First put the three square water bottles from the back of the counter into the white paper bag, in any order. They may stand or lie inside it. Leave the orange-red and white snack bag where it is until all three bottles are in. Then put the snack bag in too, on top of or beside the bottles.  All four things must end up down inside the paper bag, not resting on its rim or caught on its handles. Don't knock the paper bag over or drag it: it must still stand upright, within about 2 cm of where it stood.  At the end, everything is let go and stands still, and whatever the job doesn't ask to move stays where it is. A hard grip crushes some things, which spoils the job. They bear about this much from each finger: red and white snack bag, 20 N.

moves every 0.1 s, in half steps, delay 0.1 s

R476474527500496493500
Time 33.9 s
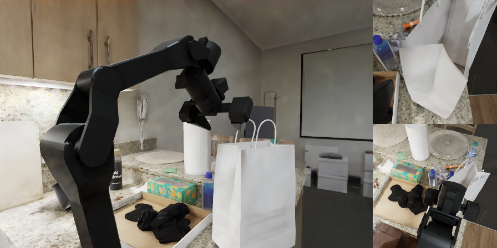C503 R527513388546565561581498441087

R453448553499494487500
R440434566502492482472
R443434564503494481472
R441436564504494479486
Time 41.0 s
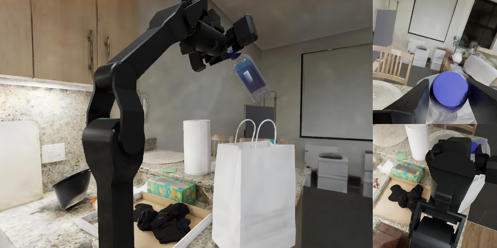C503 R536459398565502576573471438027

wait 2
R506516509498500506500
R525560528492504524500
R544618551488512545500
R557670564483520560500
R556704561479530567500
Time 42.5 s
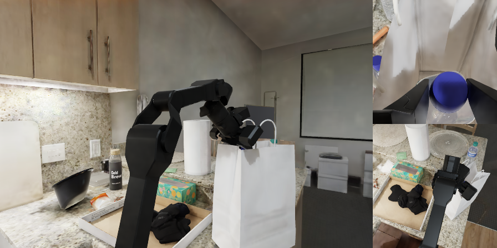C503 R550531412562571535548501412027

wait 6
R500500500500498500514
R500498500500500500512
R500498500500500500507
hold
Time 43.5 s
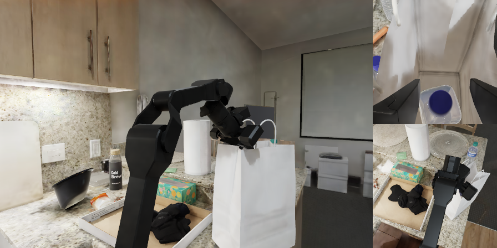C503 R550531411562570535549500413035

hold
hold
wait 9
R472468499495492492500
R445434501489484484500
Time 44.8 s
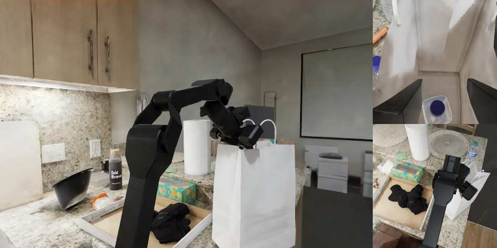C503 R549530411562570535549499413038

R439430514488474481509
R451448521487470483509
R465466530487468483500
R469468535490466482500
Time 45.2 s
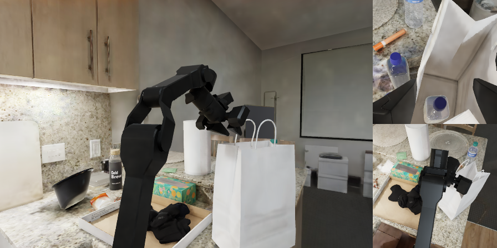C503 R538518415563565542565484426046

R478468538491468480500
R482472540492468479500
R483468539493470474500
R484470537494472472500
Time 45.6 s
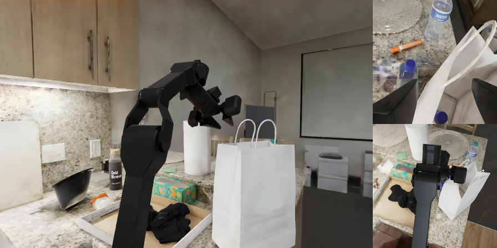C503 R534512423562558553577470443046

R491482522496484483500
R497496508499496494500
hold
hold
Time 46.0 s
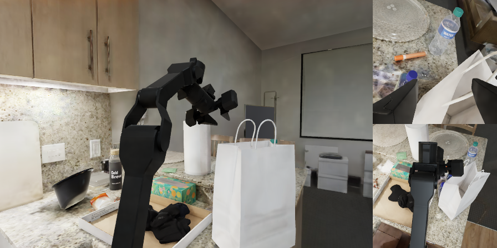C503 R533510426562555556578463449046

R501506503498498499500
R501518510492494495500
R499532521486488489500
R498550529478480482500
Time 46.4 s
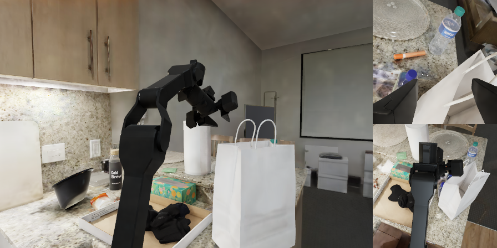C503 R533514429562555556579456456046

R497566531473476476500
R494578532469472471500
R492590528465468469500
R486598522465466466500
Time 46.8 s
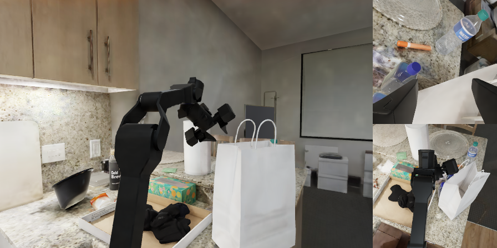C503 R532531434561556556574435485046

R484604514463466465500
R480604506463466465500
R479602496464468468500
R480596487467470470500
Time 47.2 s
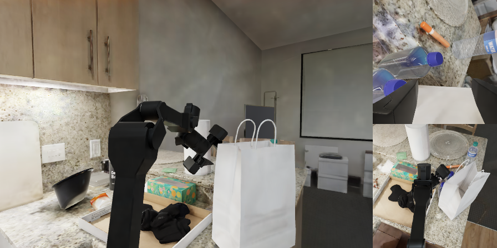C503 R528549435560556557559421515046

R480584483472474473500
R482570484477478476500
R485550486483484482500
R493528489489490488500
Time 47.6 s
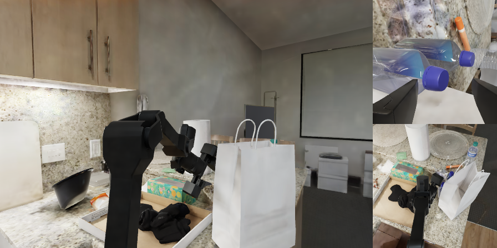C503 R525563432560556557542417537046

R496510495496496495500
hold
hold
hold
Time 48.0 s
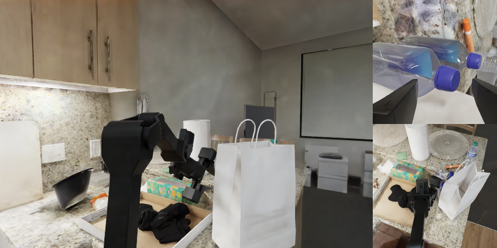C503 R524564431560556557539417539046

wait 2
R518510509500504500500
R555528521501510498500
R568536524501512498500
R539522513501508498500
R507504504
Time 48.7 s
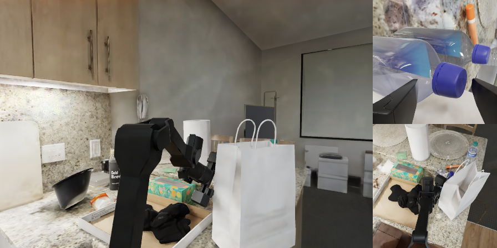C503 R534569434564555554541416536046

hold
hold
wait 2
R500500500500500500494
R500500500500500500494
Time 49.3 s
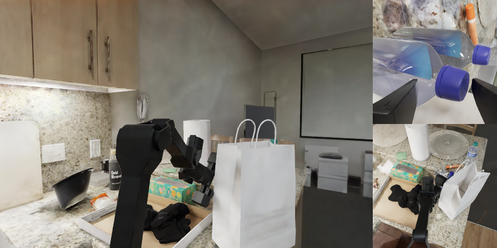C503 R533569434564555554541416536042

R500500500500500500488
R500500500500500500488
R500502500499500502488
R500502500499500502488
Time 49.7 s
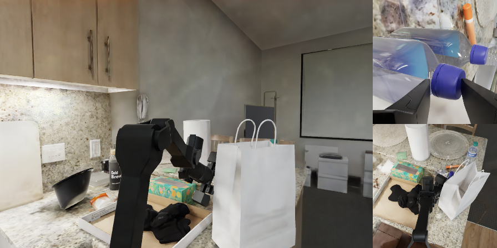C503 R534569434564554554541416536025

R500476500498498499494
R499454502498496496488
R491416504501494498488
R486390503504494498494
